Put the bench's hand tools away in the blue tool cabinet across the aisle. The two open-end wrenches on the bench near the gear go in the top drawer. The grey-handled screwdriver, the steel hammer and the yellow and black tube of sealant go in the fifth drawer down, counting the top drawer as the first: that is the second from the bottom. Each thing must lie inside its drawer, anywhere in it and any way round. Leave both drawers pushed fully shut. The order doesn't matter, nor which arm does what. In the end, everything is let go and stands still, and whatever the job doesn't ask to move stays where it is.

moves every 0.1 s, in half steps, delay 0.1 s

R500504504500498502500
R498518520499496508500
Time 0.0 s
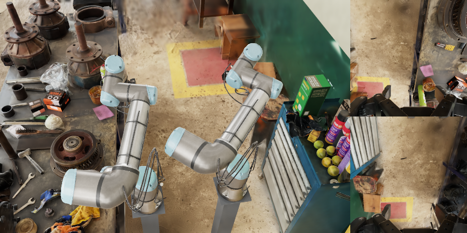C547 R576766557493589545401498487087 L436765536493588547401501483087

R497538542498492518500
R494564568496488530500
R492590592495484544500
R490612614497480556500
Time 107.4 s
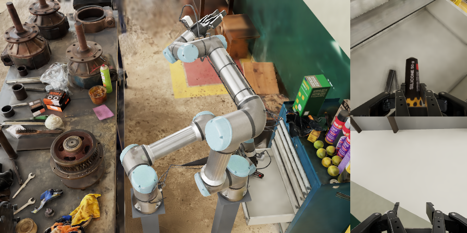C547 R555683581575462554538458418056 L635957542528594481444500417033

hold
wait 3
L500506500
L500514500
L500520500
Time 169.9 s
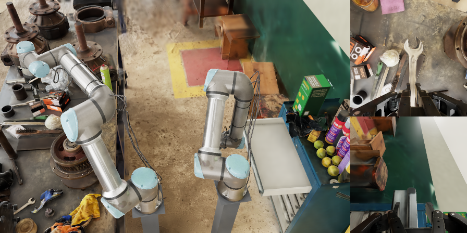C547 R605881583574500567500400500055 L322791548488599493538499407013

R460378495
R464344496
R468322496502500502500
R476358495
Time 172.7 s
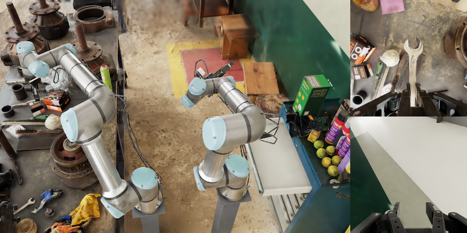C547 R573754582573476564525421443056 L322791548488599493538499407013

R464356499525498509500
R462352497525498509500
R462348497527498509500
R458332499529498512500
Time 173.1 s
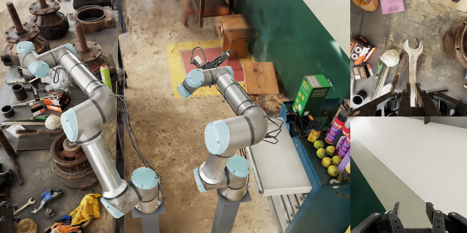C547 R568735582573472562528429435056 L322791548488599493538499407013

R454316498533496512500
R464356499525498509500
R462354499527498509500
R462350499527498511500
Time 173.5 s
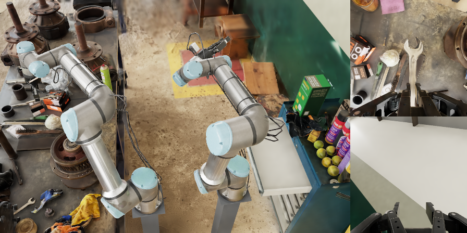C547 R563715581574468559532439427056 L322791548488599493538499407013

R458336499529496512500
R454322500533496512500
R464362499525496509500
R470382500521498509500
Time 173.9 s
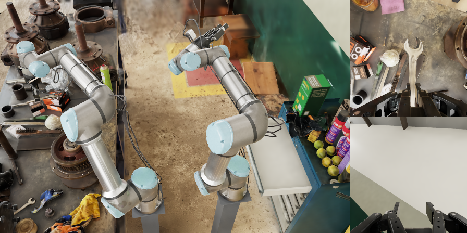C547 R558695581574464556536450421056 L322791548488599493538499407013

R474404501517498508500
R482432502511500505500
R488456502508500503500
R494476501
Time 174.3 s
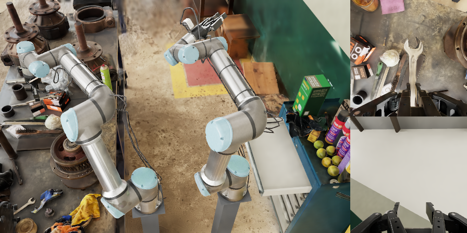C547 R555685581575463554537456418056 L322791548488599493538499407013

R496488501
R498494502
hold
hold
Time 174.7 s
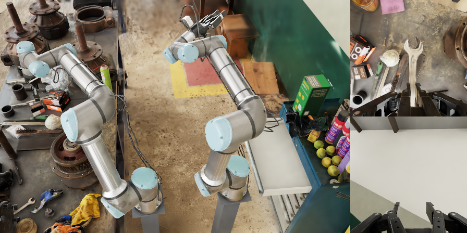C547 R555683581575462554537457418056 L322791548488599493538499407013

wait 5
L505502509
L522506537500510500490
L547514578500522500490
L583522629500538500490
L624534681500554498490
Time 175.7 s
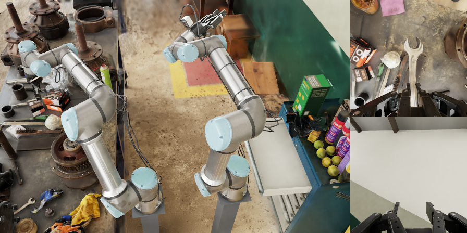C547 R555683581575462554537457418056 L325791554487599494533499406013

L673544729500570498490
L649538690500558498490
L691544715500570498490
L647534658500552498490
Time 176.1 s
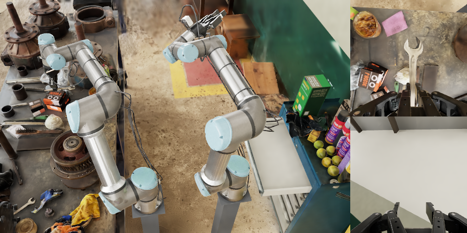C547 R555683581575462554537457418056 L343796578487599498508499400013

L704542691500568498490
L661534645500554498490
L733546684500572498490
L686536640500556500490
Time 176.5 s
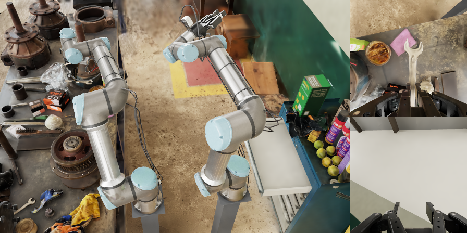C547 R555683581575462554537457418056 L364800598487599501483499401013

L768548675500576500490
L713538632500560500490
L801552657500580498490
L739540617500564498490
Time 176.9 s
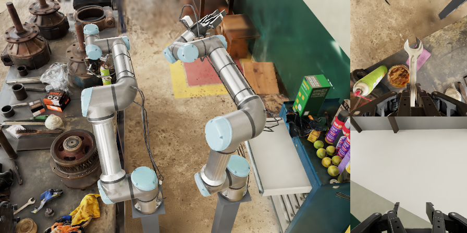C547 R555683581575462554537457418056 L391805617488599505456499410013

L683532585500548498490
L762542597500566500490
L707534572500552500490
L825552589502578500490
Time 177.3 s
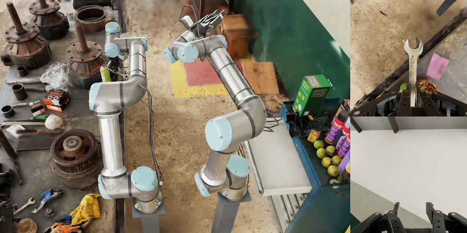C547 R555683581575462554537457418056 L419809630490599508435500424013

L764542565502564500490
L704534546500548500490
L789544542500568500490
L728536529500552500490
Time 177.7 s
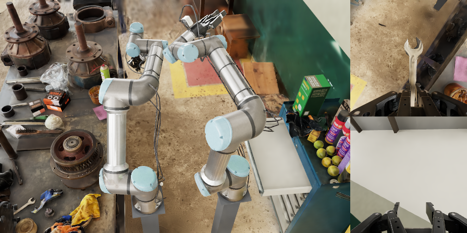C547 R555683581575462554537457418056 L454814638493599511416500445013

L848552520500580498490
L781542509500564498490
L715532503500550498490
L795544479502568500490
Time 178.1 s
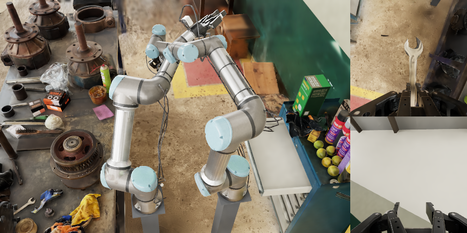C547 R555683581575462554537457418056 L487819640497599512405501470013

L730536479502554500490
L844552444502580500490
L774542450502564500490
L709532458500548500490
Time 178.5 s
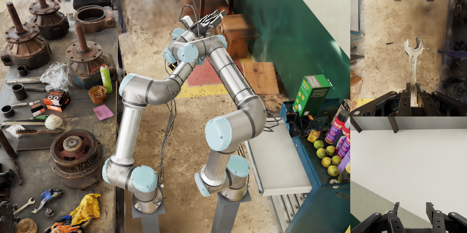C547 R555683581575462554537457418056 L517823637500599514400501493013

L778544422500564500490
L716536434500550500490
L811548384502574498490
L746538402502560498490
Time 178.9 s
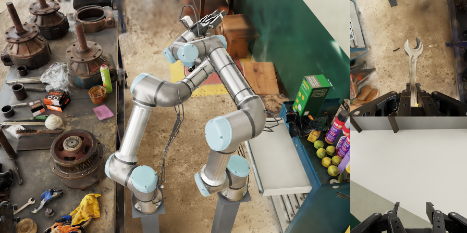C547 R555683581575462554537457418056 L550828628503599513402501520013

L685528422502546498490
L737540379502560500490
L682532402502546500490
L755546345502566500490
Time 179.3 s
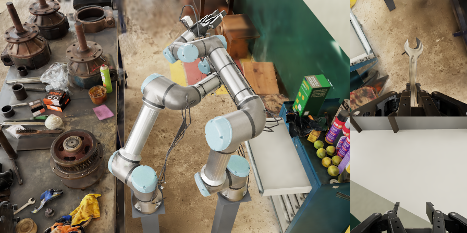C547 R555683581575462554537457418056 L573832617506599513408501539013

L702536372502552500490
L746546323502568498490
L685536360500552500490
L714542321502562498490
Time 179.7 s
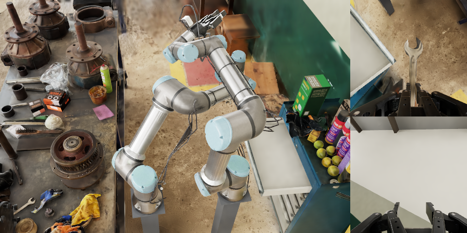C547 R555683581575462554537457418056 L603837598510599512422500563013

L659534361500546500490
L679538329502554498490
L681540311502558498490
L643532345502546500490
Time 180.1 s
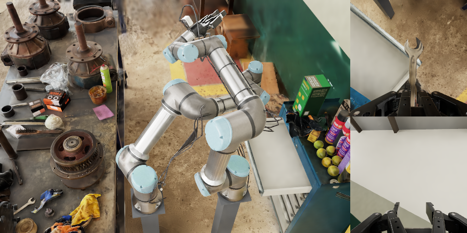C547 R555683581575462554537457418056 L622840581513599510435500576013

L635532342502546500490
L612528359500540500490
L589524386500532500490
L561516419500522500490
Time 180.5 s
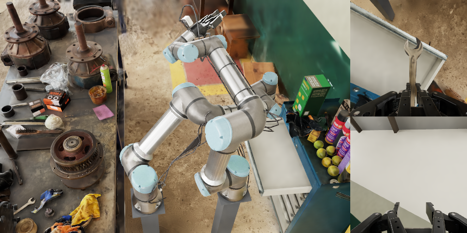C547 R555683581575462554537457418056 L637844563515599508451500587013

L538510450500514500490
L521506474500508500490
L512502487
L507502495
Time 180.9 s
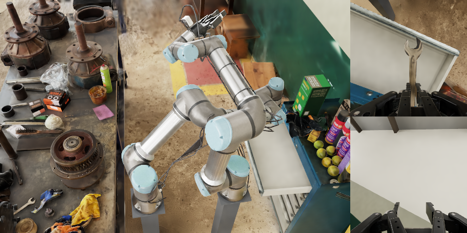C547 R555683581575462554537457418056 L642845557515599508456500590013

L502500496
hold
hold
hold
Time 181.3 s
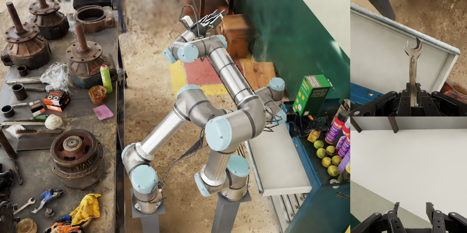C547 R555683581575462554537457418056 L642846557515599507456500590013

hold
L504524513
L517582544
L528660582
L530730615
L524700600
L514714600
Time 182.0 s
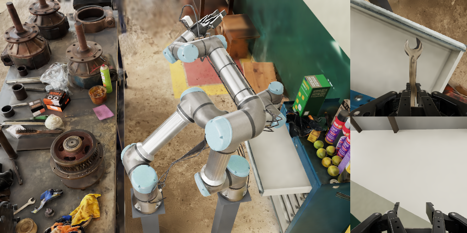C547 R555683581575462554537457418056 L645864566515599507456500590013

L506680581
L501632559
L499586538
L499548522
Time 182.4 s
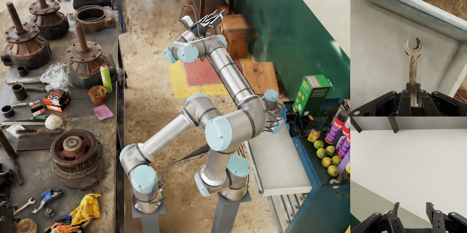C547 R555683581575462554537457418056 L646884575515599507456500590013

L499524512
L499510508
L499504506
L500502504
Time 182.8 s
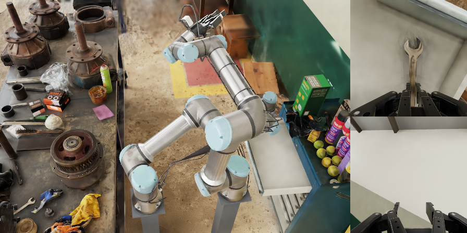C547 R555683581575462554537457418056 L646887576515599507456500590013

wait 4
L500502498
L500504498
L500508498
L500510498
L498512498
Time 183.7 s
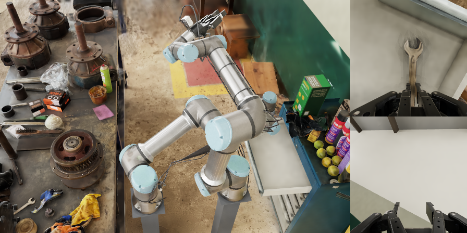C547 R555683581575462554537457418056 L646887576515599508456500590013

L498512498
L498512498
L498512498
L498512498
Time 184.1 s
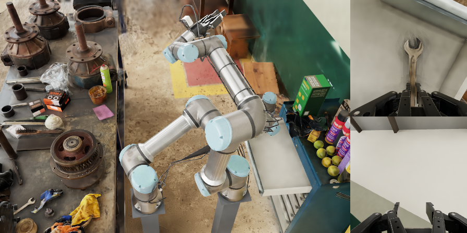C547 R555683581575462554537457418056 L646888576515599508456500590013

L498512498
L498512498
L498512498
L498512498
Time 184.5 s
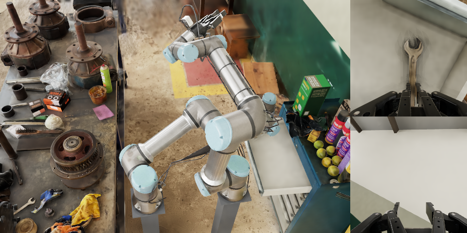C547 R555683581575462554537457418056 L646889576515599508456500590013

L498512498
L498512498
L498510498
L498508498
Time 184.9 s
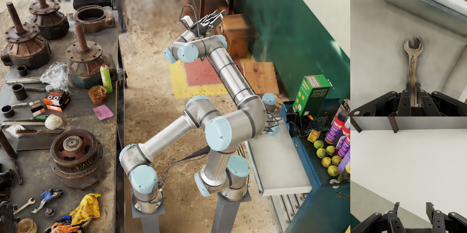C547 R555683581575462554537457418056 L646890576515599508456500590013

L498506498
L498506498
L498504498
hold
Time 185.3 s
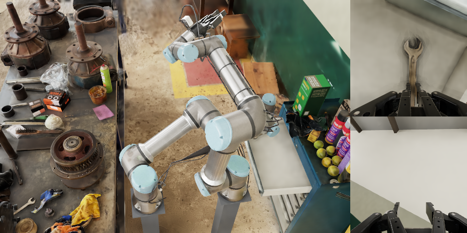C547 R555683581575462554537457418056 L646891576515599507456500590013

hold
hold
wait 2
L502498500500500498515
L502498500500500498515
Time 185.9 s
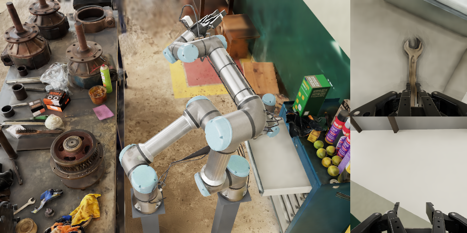C547 R555683581575462554537457418056 L646891576515599507456500590013

L502498500500500498515
L500496500500500500515
L500482500500500500506
L498466500
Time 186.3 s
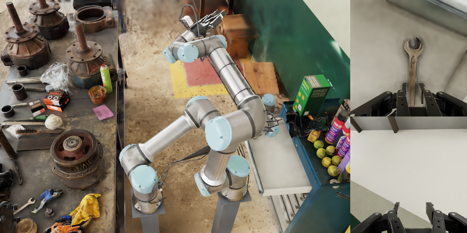C547 R555683581575462554537457418056 L646891576516599507456500590028

L496440500
L494420499
L492420497
L492424497
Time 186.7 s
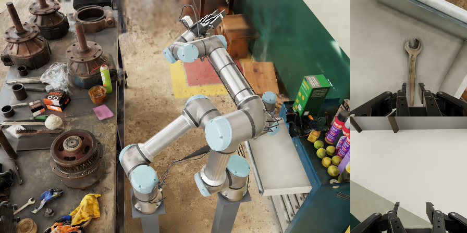C547 R555683581575462554537457418056 L646884576516599507456500590028

L494446499
L496464500
L498480500
L498490500
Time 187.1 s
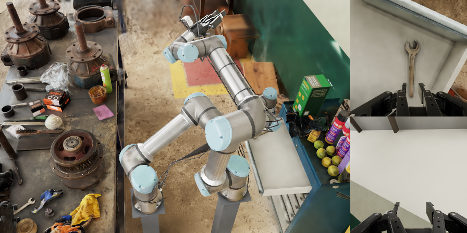C547 R555683581575462554537457418056 L645878576516599507456500590028

L498494500
hold
hold
hold
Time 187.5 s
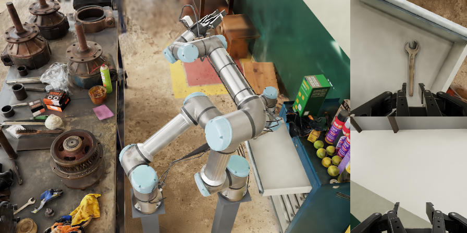C547 R555683581575462554537457418056 L645877576515599507456500590028

hold
L493500511500496500500
L469488538500490500500
L429472580500480500500
L377452630498468500500
L319430677498454502500
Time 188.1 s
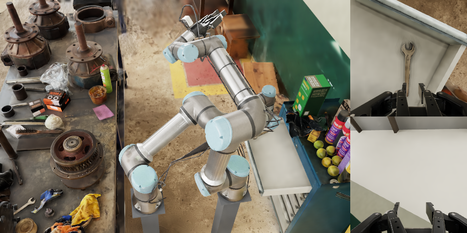C547 R555683581575462554537457418056 L640875581515599508452500588028

L342440649498460502500
L294424678496450501500
L340442631498462500500
L278422664496448500500
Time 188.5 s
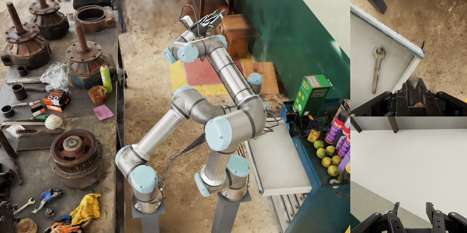C547 R555683581575462554537457418056 L619867601513599509436501577028

L323440625498460500500
L249416656496444500500
L299434620496456500500
L214412645496440500500
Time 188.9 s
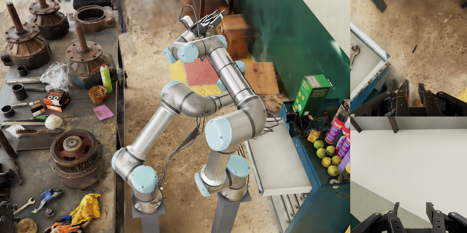C547 R555683581575462554537457418056 L594858619511599511422502563028

L273430608496452500500
L184406626496436500500
L250426594496448500500
L310446565498462500500
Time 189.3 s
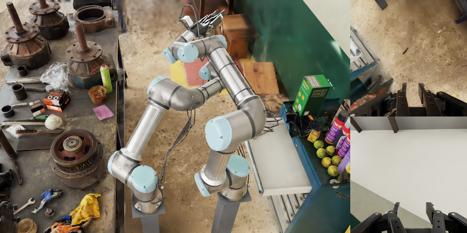C547 R555683581575462554537457418056 L562848634509599511410503544028

L231424571496446500500
L288442550498458500500
L170410557496436500500
L233428539496448500500
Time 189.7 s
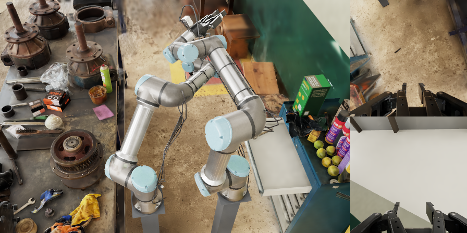C547 R555683581575462554537457418056 L534841641507599511403503526028

L295444527498460500500
L214424514496444500500
L275440506498456500500
L161410486496432500500
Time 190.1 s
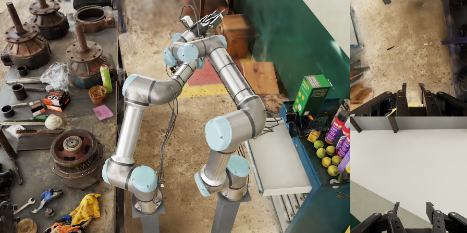C547 R555683581575462554537457418056 L503832645504599511400504505028

L228428482496446500500
L293446482498458500500
L220426453496444498500
L283444459498456500500
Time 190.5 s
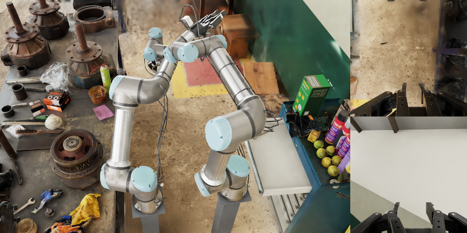C547 R555683581575462554537457418056 L472824643502599511402504483028

L182416416496434498500
L249432426498446498500
L310450440498460498500
L253432398496444498500
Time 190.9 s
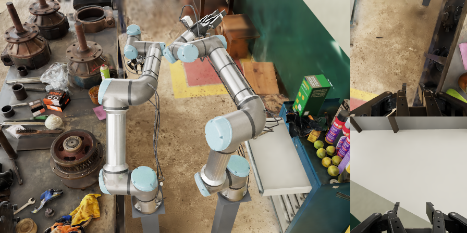C547 R555683581575462554537457418056 L439815635500600510408504461028

L311448418498458500500
L231424361496436498500
L289440385498450500500
L239424334496434498500
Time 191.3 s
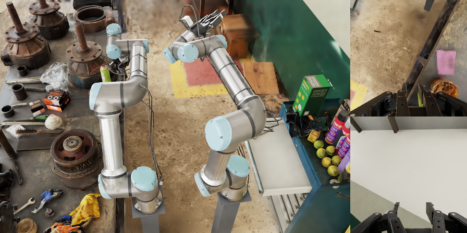C547 R555683581575462554537457418056 L413808623499600509418504442028

L301442366498450498500
L267428319496438498500
L326446359498452498500
L303436318498442498500
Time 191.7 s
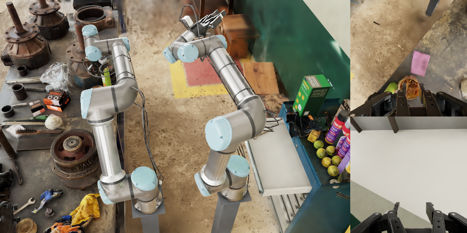C547 R555683581575462554537457418056 L386800605498600507434504425028

L354452359498456498500
L339444323498446498500
L336438300498442498500
L372450335498452498500
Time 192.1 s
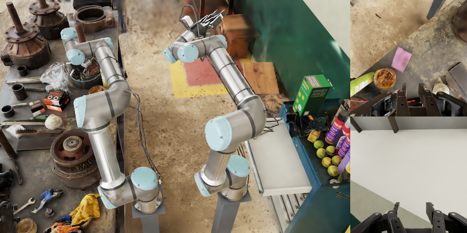C547 R555683581575462554537457418056 L366793585498600506451504413028

L375450325498452498500
L394454333498456498500
L408460347498460498500
L431468376498468500500
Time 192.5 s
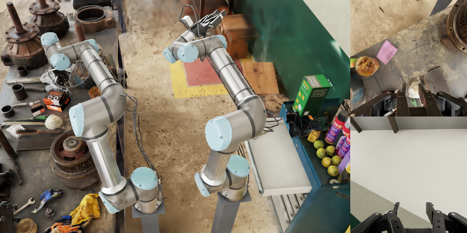C547 R555683581575462554537457418056 L350786562497600505472504404028

L454480416498478500500
L474488450500486500500
L485494474500492500500
L494498487
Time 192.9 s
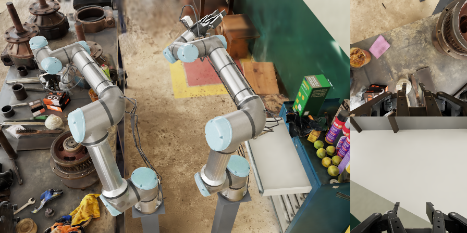C547 R555683581575462554537457418056 L346784555497600504478503402028

L497500496
hold
hold
hold
